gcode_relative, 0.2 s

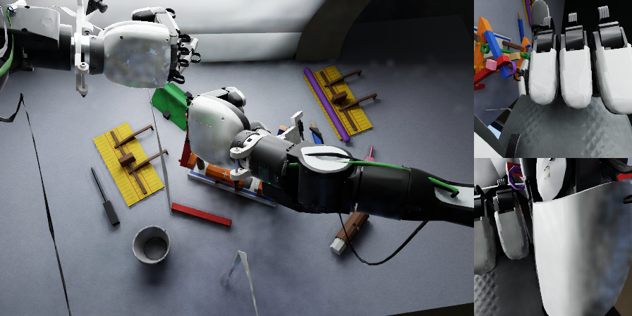R 474 13 167, 46 -20 -87, -43 -90 -2, 18, tips 23 95 79, 27 55 84, 23 74 8, 40 72 -2, 58 70 -13. L 604 139 239, 54 -15 -83, -26 -97 1, 91, tips 30 -133 70, 34 -18 82, 15 -76 6, 30 -74 -6, 46 -72 -18. Camera 166 40 744, 40 -2 -92, -6 -100 0

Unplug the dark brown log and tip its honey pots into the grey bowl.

T1 G91 G1 X14.3 Y-13.4 Z14.8 A1.5 B0.5 C-3.1 S23.7
T2 G91 G1 X0.0 Y0.0 Z0.0 A0.0 B0.0 C0.0 S96.5
